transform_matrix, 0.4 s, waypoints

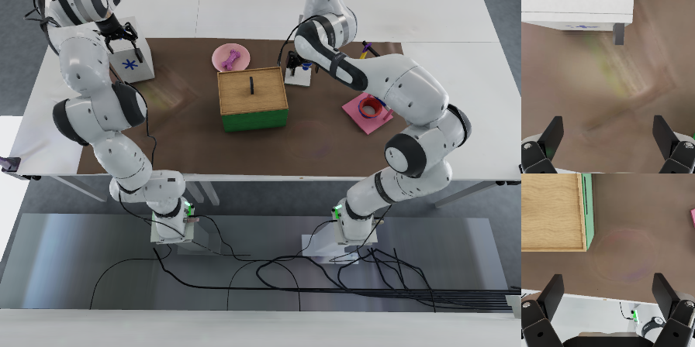R 431 -149 329, 1 1 -100, 12 -99 -1, 88. L 558 569 300, 0 -4 -100, 28 -96 4, 88. Camera -310 20 1193, 36 -1 -93, 1 -100 1
right matrix: 0.992 0.124 0.005 0.431 0.124 -0.992 0.007 -0.149 0.006 -0.007 -1.000 0.329; gripper: 0.088
left matrix: 0.961 0.276 -0.002 0.558 0.276 -0.960 -0.039 0.569 -0.012 0.037 -0.999 0.300; gripper: 0.088

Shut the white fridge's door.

right matrix: 0.992 0.124 0.005 0.431 0.124 -0.992 0.006 -0.149 0.006 -0.005 -1.000 0.329
left matrix: 0.965 0.263 -0.002 0.528 0.263 -0.965 -0.013 0.559 -0.005 0.012 -1.000 0.311
